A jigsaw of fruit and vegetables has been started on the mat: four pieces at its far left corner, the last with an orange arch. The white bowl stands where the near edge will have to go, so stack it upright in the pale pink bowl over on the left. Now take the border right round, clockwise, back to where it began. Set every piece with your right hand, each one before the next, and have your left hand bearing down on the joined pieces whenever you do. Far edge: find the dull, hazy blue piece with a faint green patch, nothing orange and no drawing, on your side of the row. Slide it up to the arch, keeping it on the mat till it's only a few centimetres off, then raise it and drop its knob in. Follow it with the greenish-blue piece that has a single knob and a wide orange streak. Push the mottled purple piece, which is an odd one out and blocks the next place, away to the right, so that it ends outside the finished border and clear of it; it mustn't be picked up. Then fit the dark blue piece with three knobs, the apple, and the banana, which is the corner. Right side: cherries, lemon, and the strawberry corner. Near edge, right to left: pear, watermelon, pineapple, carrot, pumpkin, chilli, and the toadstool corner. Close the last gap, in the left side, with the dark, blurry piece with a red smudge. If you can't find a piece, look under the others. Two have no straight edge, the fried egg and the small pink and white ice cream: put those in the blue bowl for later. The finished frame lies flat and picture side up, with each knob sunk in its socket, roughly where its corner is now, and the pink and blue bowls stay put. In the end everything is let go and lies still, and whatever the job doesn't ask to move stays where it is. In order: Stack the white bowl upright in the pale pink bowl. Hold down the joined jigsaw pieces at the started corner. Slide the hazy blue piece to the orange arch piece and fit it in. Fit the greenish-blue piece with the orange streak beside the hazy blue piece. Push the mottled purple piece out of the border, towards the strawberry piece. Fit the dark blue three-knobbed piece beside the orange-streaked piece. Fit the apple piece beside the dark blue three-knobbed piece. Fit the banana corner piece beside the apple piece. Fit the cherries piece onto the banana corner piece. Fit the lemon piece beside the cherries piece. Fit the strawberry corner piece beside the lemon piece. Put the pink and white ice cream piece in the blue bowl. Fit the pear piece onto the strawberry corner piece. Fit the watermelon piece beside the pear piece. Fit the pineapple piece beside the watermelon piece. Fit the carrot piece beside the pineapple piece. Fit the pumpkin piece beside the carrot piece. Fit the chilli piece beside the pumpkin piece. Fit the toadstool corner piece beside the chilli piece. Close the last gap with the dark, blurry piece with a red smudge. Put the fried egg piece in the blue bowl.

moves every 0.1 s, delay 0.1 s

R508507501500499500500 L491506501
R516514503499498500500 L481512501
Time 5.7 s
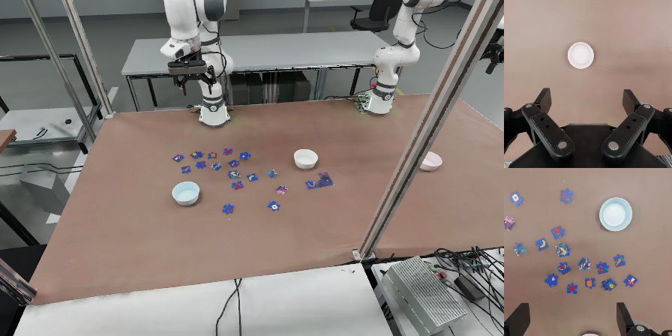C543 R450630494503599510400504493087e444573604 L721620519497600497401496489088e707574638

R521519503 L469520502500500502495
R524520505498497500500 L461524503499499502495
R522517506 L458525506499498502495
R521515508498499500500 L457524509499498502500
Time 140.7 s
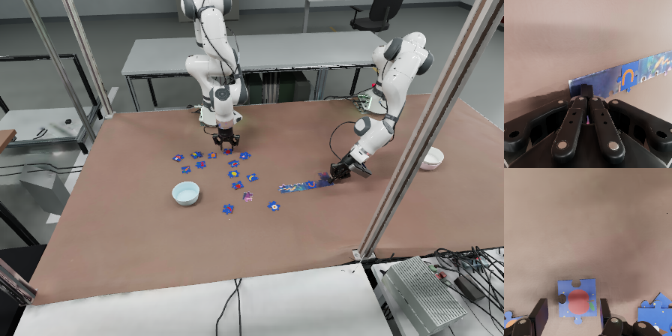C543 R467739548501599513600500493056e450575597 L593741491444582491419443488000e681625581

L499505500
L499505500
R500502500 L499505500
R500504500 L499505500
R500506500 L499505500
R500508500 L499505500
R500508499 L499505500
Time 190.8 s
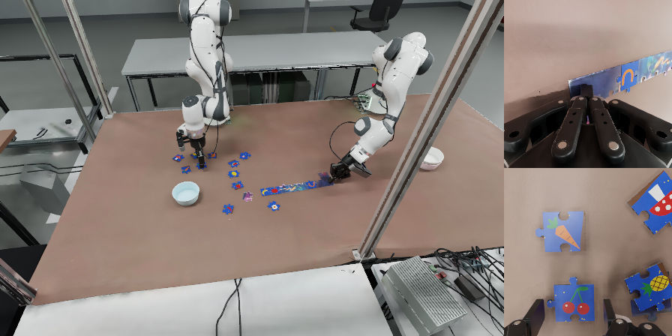C543 R435740522500600500469500595065e450580584 L593741491444582491419443488000e681625581

R503511494 L499505500
R502512494 L499505500
R500512494 L499505500
R497513494 L499505500
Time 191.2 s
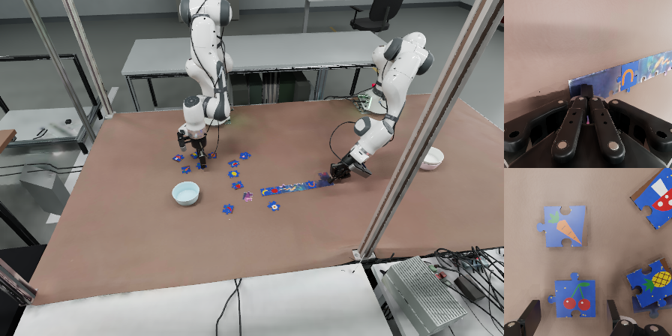C543 R437741522500600501469499595069e450580584 L593741491444582491419443488000e681625581

R496512494 L499505500
R496512493 L499505500
R496511492 L499505500
R496510492 L499505500
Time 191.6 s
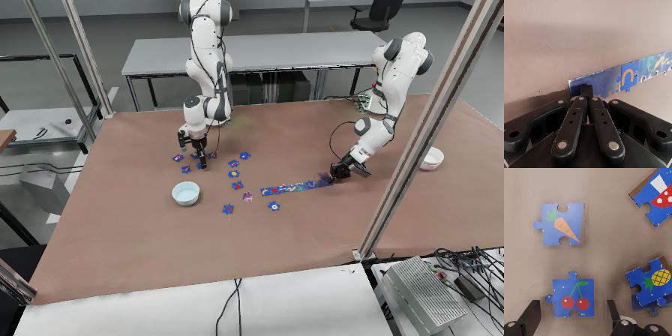C543 R437741522500600501469499595069e451580584 L593741491444582491419443488000e681625581

R496510492 L499505500
R495510492 L499505500
R495509492 L499505500
R495508493 L499505500
R497505495 L499505500
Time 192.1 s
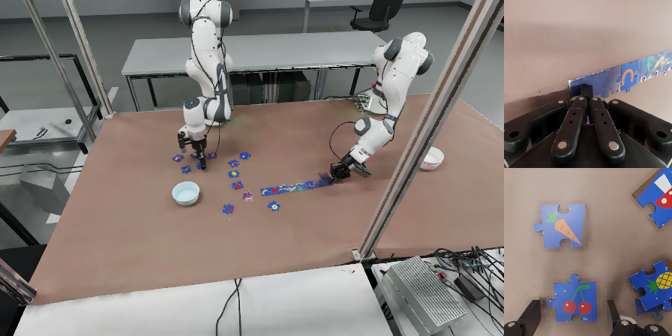C543 R436743521500600501470499595069e451581582 L593741491444582491419443488000e681625581

R499502497 L499505500
L499505500
R501497500 L499505500
R501497501 L499505500
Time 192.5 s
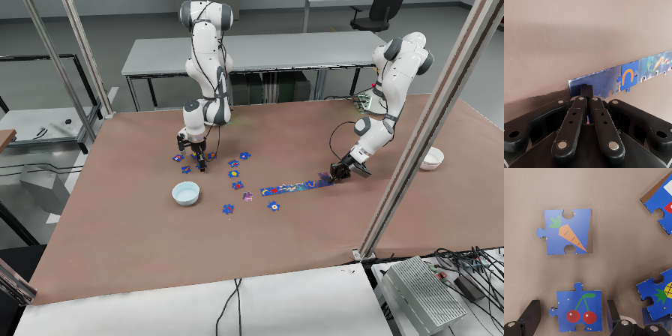C543 R435745520499600501469499595069e452583579 L593741491444582491419443488000e681625581

R501497501 L499505500
R501497501 L499505500
R501497501 L499505500
R501497502 L499505500
R501497501 L499505500
R501497501 L499505500
R501497502 L499505500
R501497502 L499505500
R501498503 L499505500
R501499503 L499505500
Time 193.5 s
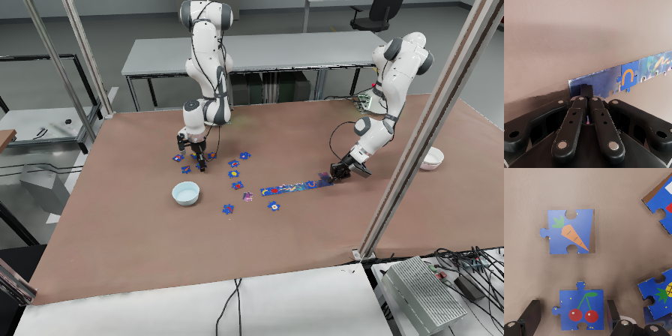C543 R436744519499600500469500595069e452582580 L593741491444582491419443488000e681625581

R500500504 L499505500
R500500504 L499505500
R500500503 L499505500
L499505500
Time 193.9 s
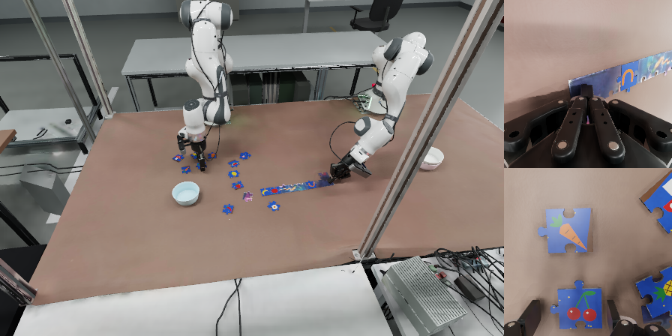C543 R436744520500600500469500595069e451582580 L593741491444582491419443488000e681625581

L499505500
L499505500
L499505500
L499505500
L499505500
R500500500500500500493 L499505500
R500500500500500500493 L499505500
R500500500500500500490 L499505500
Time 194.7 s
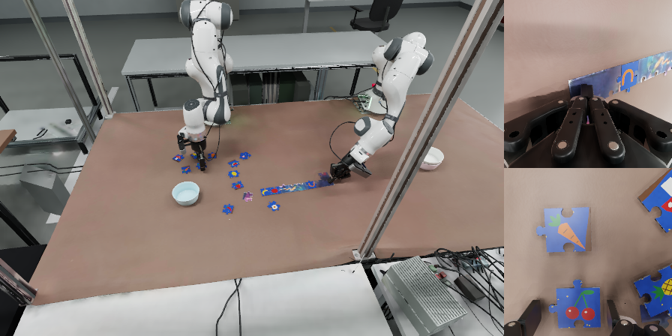C543 R436744520500600500469500595066e451582580 L593741491444582491419443488000e681625581

L499505500
R500500500500500500493 L499505500
L499505500
R500500500500500500493 L499505500
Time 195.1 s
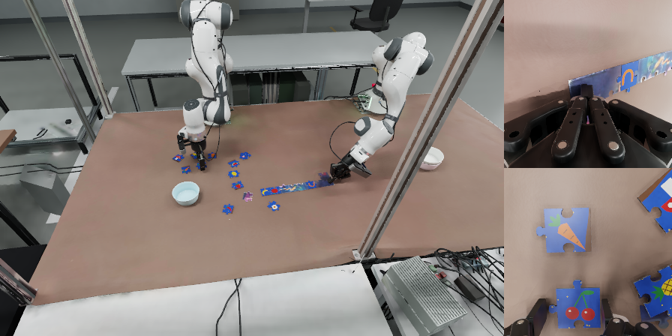C543 R436744520500600500469500595059e451582580 L593741491444582491419443488000e681625581

L499505500
R500500500500500500488 L499505500
R500501500500500500490 L499505500
R500501500500500500490 L499505500
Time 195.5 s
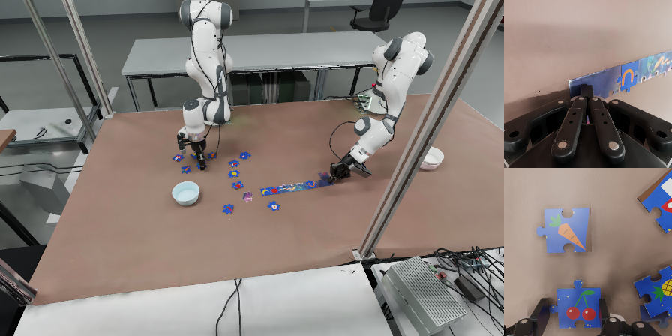C543 R436744520500600500469500595054e451582581 L593741491444582491419443488000e681625581

R500501500500500500490 L499505500
L499505500
L499505500
L499505500
L499505500
L499505500
L499505500
R504490498500498500490 L499505500
R508480496500496500490 L499505500
R521476491500489500490 L499505500
R534475487500484500490 L499505500
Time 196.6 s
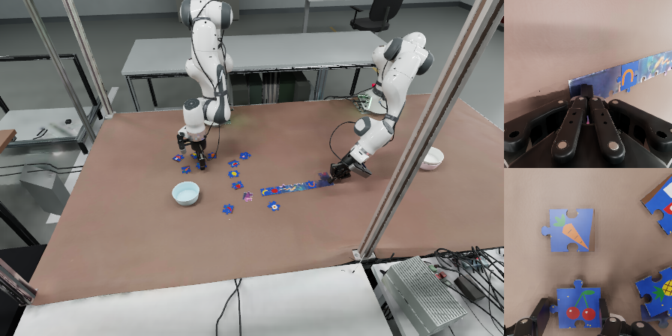C543 R436742519499600500466500594054e452581582 L593741491444582491419443488000e681625581

R531481489500487500490 L499505500
R534488487501486500490 L499505500
R534495485501483501490 L499505500
R526498486501486501490 L499505500
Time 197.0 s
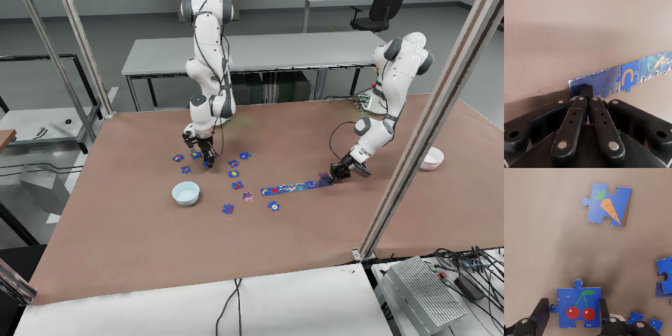C543 R447737517501600499451501587054e452579587 L593741491444582491419443488000e681625581

R530499482501483501490 L499505500
R533501480502480502490 L499505500
R526502482502484502490 L499505500
R530504479502483502490 L499505500
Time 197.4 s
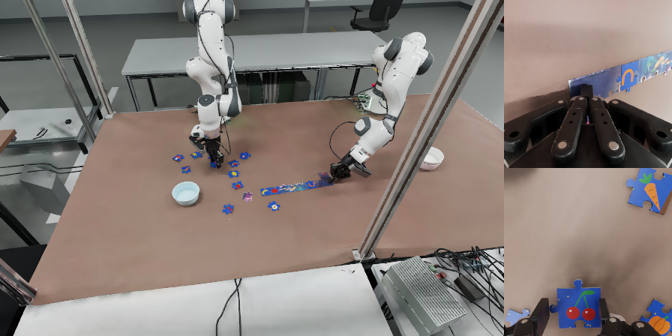C543 R457735514502600498438503578054e454579587 L593741491444582491419443488000e681625581

R532507478502480503490 L499505500
R525508481502483503490 L499505500
R529509479502482503490 L499505500
R532509478501480503490 L499505500
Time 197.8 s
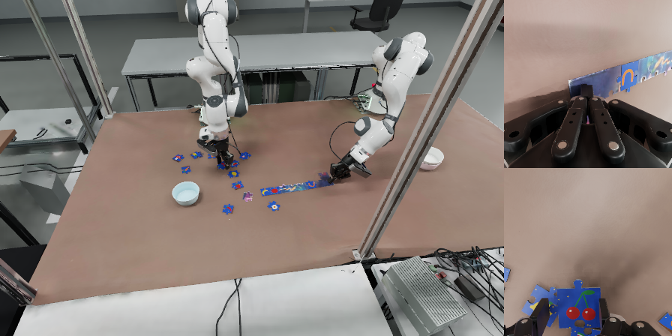C543 R466734510503600499425503566054e457580586 L593741491444582491419443488000e681625581

R525508480501484503490 L499505500
R530508479501482503490 L499505500
R533508478502480504490 L499505500
R526508481502484503490 L499505500
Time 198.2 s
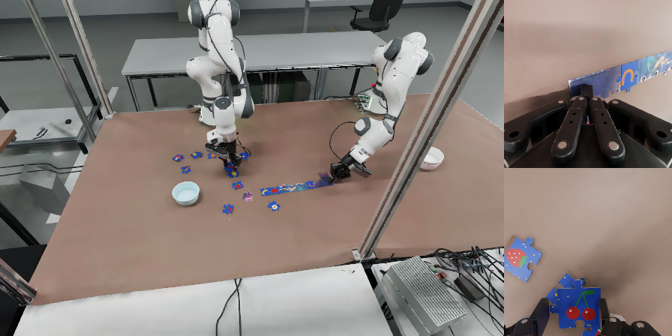C543 R475734506503600498415503552054e460582583 L593741491444582491419443488000e681625581

R531509478502482503490 L499505500
R533510477501480503490 L499505500
R526509480501484503490 L499505500
R531510479501482504490 L499505500
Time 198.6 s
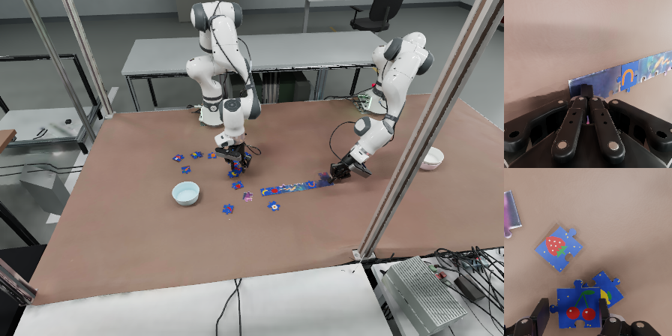C543 R485734502503600498407503536054e463584581 L593741491444582491419443488000e681625581

R534510478502480504490 L499505500
R527509481502484503490 L499505500
R531510478501483503490 L499505500
R534510477501480503490 L499505500
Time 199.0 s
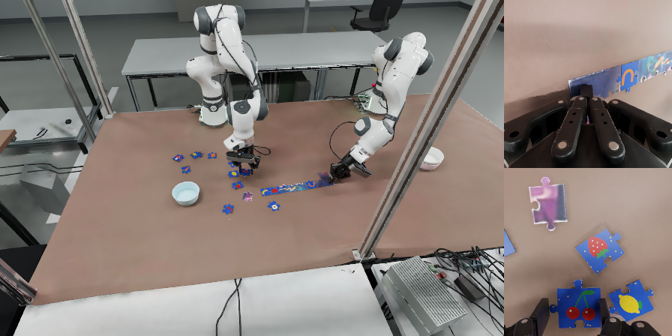C543 R495734498503600499402503519054e466586579 L593741491444582491419443488000e681625581

R527510481501484504490 L499505500
R529512480501484504490 L499505500
R527514481501484504490 L499505500
R526514481501484503490 L499505500
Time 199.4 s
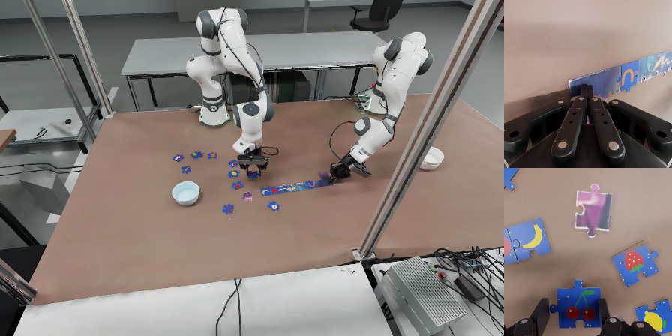C543 R503734494502600499400502502054e469589576 L593741491444582491419443488000e681625581

R523516482501486503490 L499505500
R519517483501489503490 L499505500
R515517485501491503490 L499505500
R512516487501492503490 L499505500
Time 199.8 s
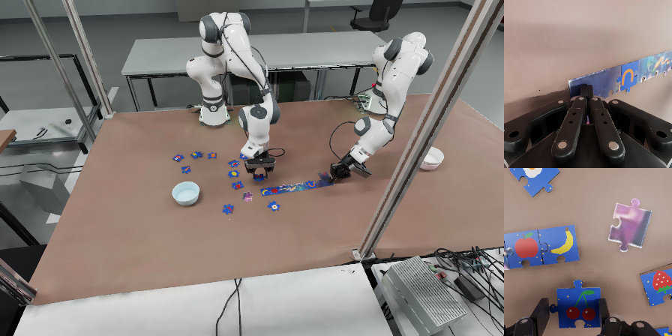C543 R510735492503600499400503490054e471592573 L593741491444582491419443488000e681625581

R510515489501493503490 L499505500
R509514490501494503490 L499505500
R508513490501494503490 L499505500
R508513490501495503490 L499505500
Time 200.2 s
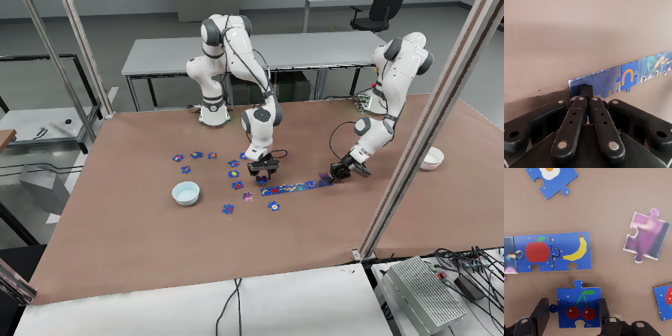C543 R514737490503600499401503483054e473595571 L593741491444582491419443488000e681625581

R507513491501495503490 L499505500
R504512492501497503490 L499505500
R502511493501498503490 L499505500
R501510493501498503490 L499505500
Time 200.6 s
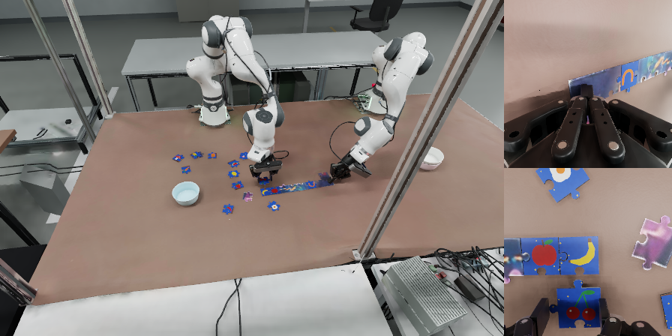C543 R515738489503600499402502480054e473596570 L593741491444582491419443488000e681625581

R501510494501498503490 L499505500
R500510494501499503490 L499505500
R501509494 L499505500
R501507495 L499505500
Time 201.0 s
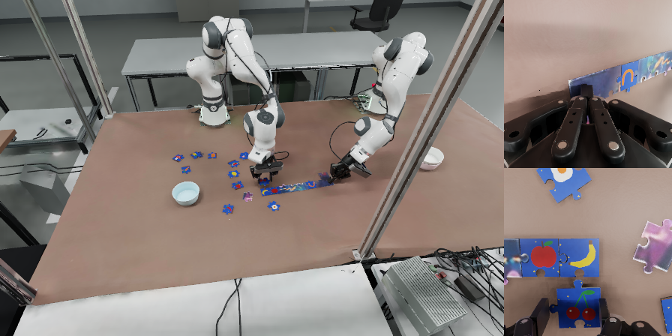C543 R515739488501600499402501478054e474597569 L593741491444582491419443488000e681625581

R500504497 L499505500
L499505500
R500498501 L499505500
R499497501 L499505500
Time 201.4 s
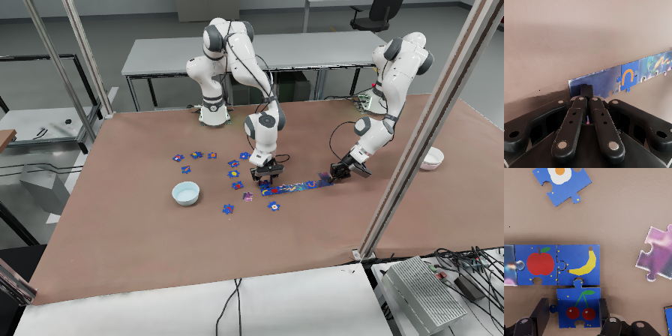C543 R516742487500600500402500479054e475599568 L593741491444582491419443488000e681625581

R499497502 L499505500
R499497502 L499505500
R499497502 L499505500
R500497502 L499505500
R500497502 L499505500
R499497502 L499505500
R499497502 L499505500
R499498502 L499505500
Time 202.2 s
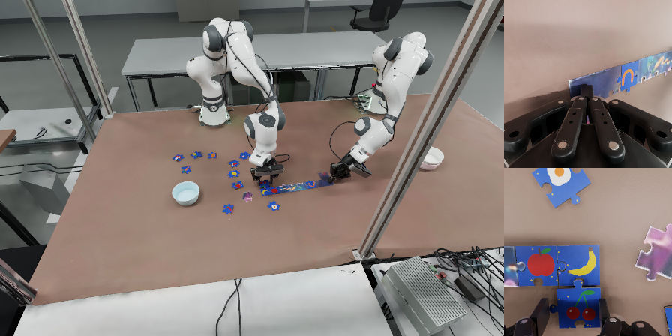C543 R516741487500600500402500479054e474599567 L593741491444582491419443488000e681625581

R499499502 L499505500
R498500502 L499505500
R498501502 L499505500
R498501502 L499505500
R499501502 L499505500
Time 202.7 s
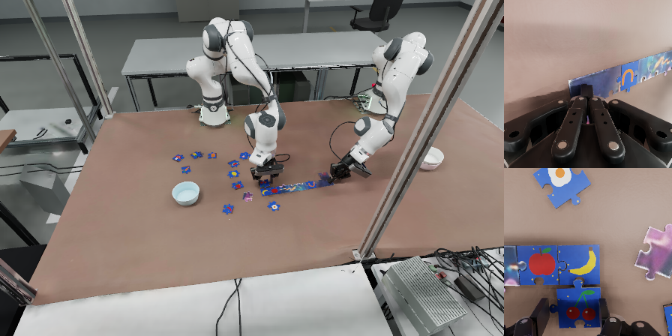C543 R516741487500600500402500479054e474599568 L593741491444582491419443488000e681625581

L499505500
L499505500
L499505500
L499505500
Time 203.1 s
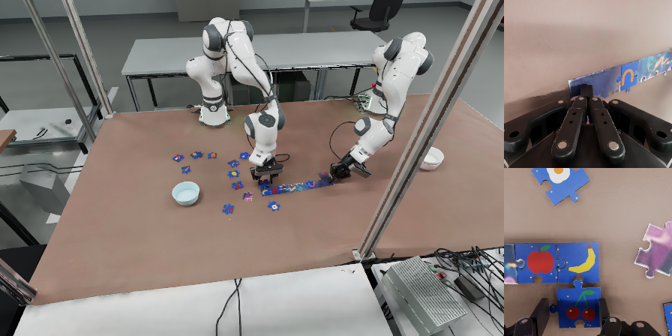C543 R515741488500600500402500479054e474599568 L593741491444582491419443488000e681625581

L499505500
L499505500
L499505500
R500502499 L499505500
R500504500 L499505500
R500506500 L499505500
R501508499 L499505500
R501507499 L499505500
R502506498 L499505500
R502505497 L499505500
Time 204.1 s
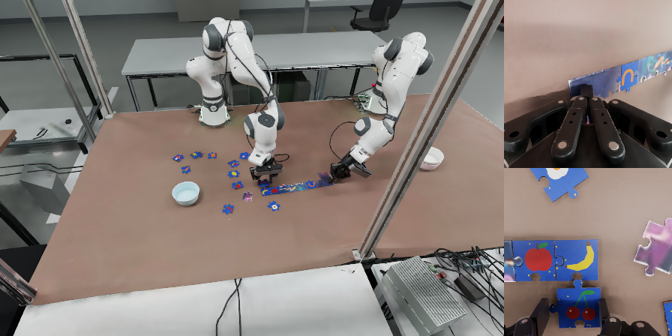C543 R515741488500600500402500479054e474598568 L593741491444582491419443488000e681625581

R502505497 L499505500
R502505497 L499505500
R502505497 L499505500
R502505497 L499505500
R502505498 L499505500
R502504498 L499505500
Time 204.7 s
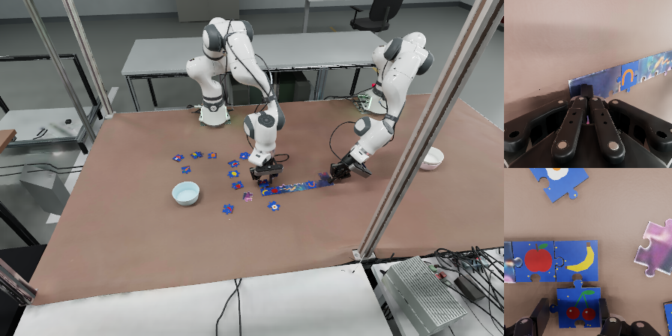C543 R515742488500600500402500479054e474598568 L593741491444582491419443488000e681625581

R502503498 L499505500
R502501498 L499505500
R502500497 L499505500
R502499497 L499505500
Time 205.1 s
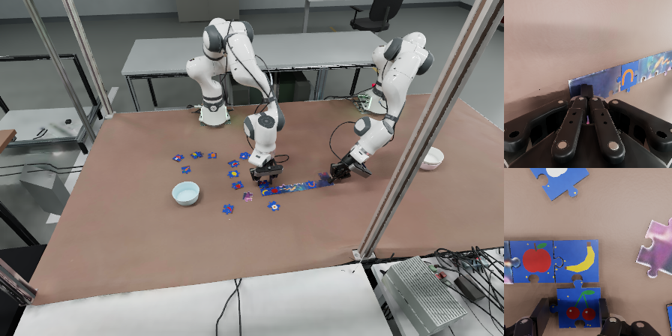C543 R515743488500600500402500479054e475599567 L593741491444582491419443488000e681625581

R502499497 L499505500
R501500498 L499505500
L499505500
L499505500
L499505500
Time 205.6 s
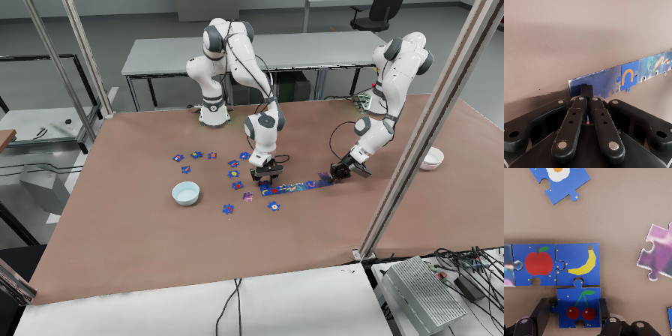C543 R516743487500600499402500479054e475599567 L593741491444582491419443488000e681625581

L499505500
L499505500
L499505500
R500499501501500501514 L499505500
R500499501501500501509 L499505500
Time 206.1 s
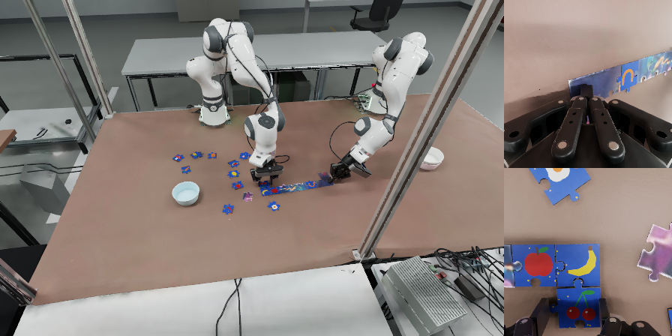C543 R516743487500600499402500479054e475600567 L593741491444582491419443488000e681625581

R500499501501500501509 L499505500
L499505500
L499505500
L499505500
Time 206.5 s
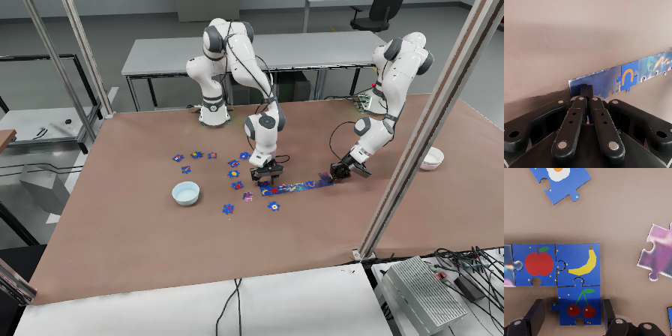C543 R516743487500600500402500479062e475600567 L593741491444582491419443488000e681625581

L499505500
L499505500
L499505500
L499505500
L499505500
L499505500
L499505500
L499505500
L499505500
L499505500
L499505500
R497491501500503500500 L499505500
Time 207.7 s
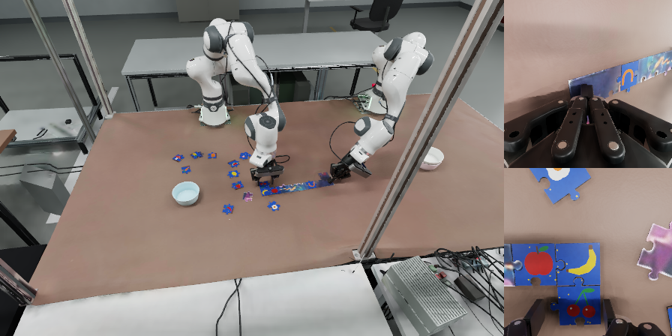C543 R516743487499600500402499479062e475600567 L593741491444582491419443488000e681625581

R494482503500506500500 L499505500
R488479506500513499500 L499505500
R482477511500519499500 L499505500
R478481516500523499500 L499505500
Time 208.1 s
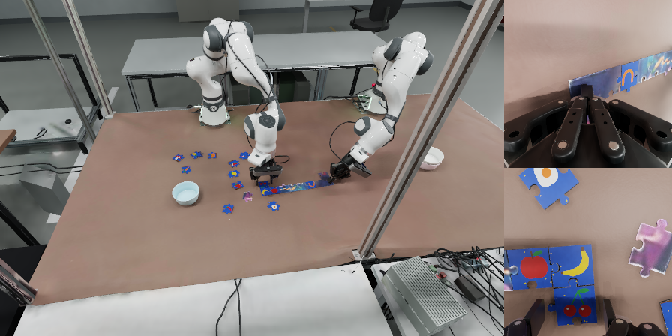C543 R514741486499600500401499487062e475599568 L593741491444582491419443488000e681625581

R476486522500525498500 L499505500
R476490526500526498500 L499505500
R477492526500526497500 L499505500
R478493524499526497500 L499505500
